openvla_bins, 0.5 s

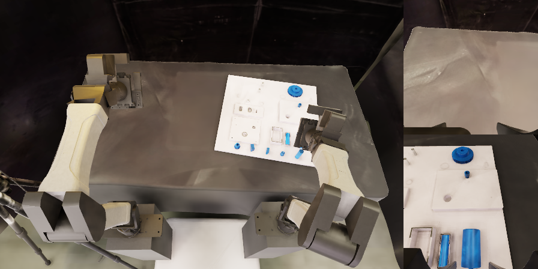R 366 29 865, 17 -23 96, 97 19 -13, 46. L -232 -101 769, 0 -27 96, 100 -2 0, 73. Camera 821, -1 -51 -86

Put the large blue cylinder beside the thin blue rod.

131 126 142 127 127 130 158 128 128 128 128 128 128 252
